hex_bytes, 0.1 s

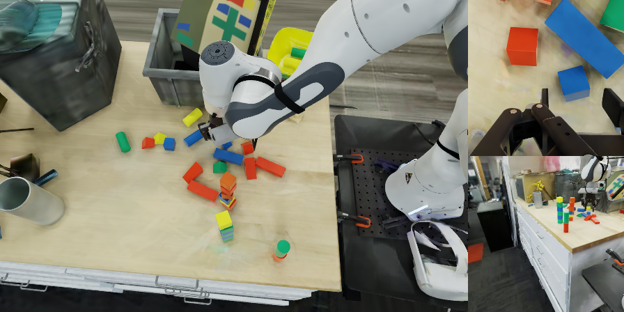R -31 791 471, 2 100 1, -93 2 -37, 60. Camera 824, 0 89 46, 100 0 0

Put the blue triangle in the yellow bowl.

7FE800824800800800508
